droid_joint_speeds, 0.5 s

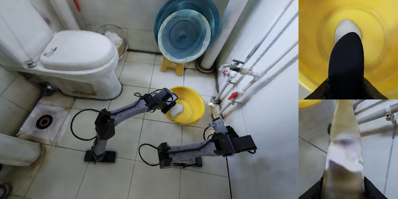R joints -81 44 61 -69 -37 -100, 130 -440 268, 68 -39 -63, 24 -69 69, 39. L joints -55 116 105 -40 -1 -2, 312 -155 180, 37 -50 -78, -80 -60 1, 30. Camera -123 -41 972, 52 2 -86, 4 -100 1

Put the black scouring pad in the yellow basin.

[0.00, 0.00, 0.00, 0.00, 0.00, 0.00, 0.75, 0.00, 0.52, 0.67, -0.14, 0.02, 0.02, 0.80]
